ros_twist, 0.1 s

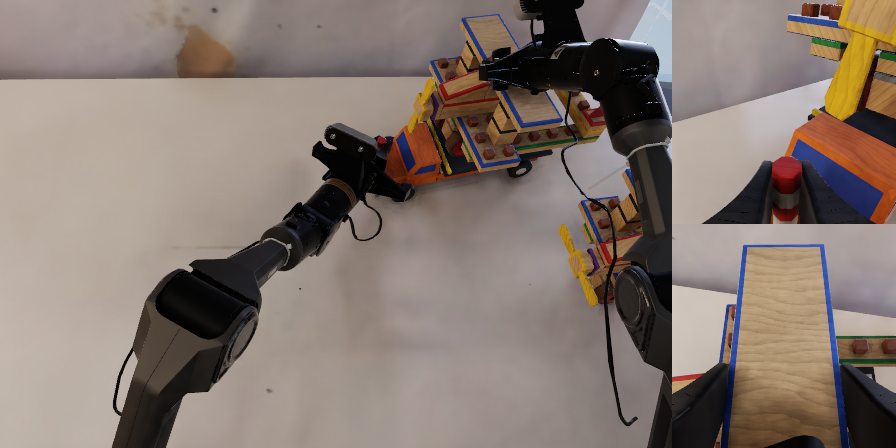R 606 -208 229, 68 25 -69, 24 -96 -11, 63. L 561 -29 95, 82 -51 -26, -53 -85 0, 14. Camera 10 47 845, 48 0 -88, -1 -100 0

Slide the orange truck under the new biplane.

right_twist: {linear: {x: 0.000, y: 0.003, z: 0.009}, angular: {x: 0.00, y: 0.00, z: 0.00}}
right_gripper: {position: 0.023}
left_twist: {linear: {x: 0.000, y: 0.000, z: 0.000}, angular: {x: 0.00, y: 0.00, z: 0.00}}
left_gripper: {position: 0.000}
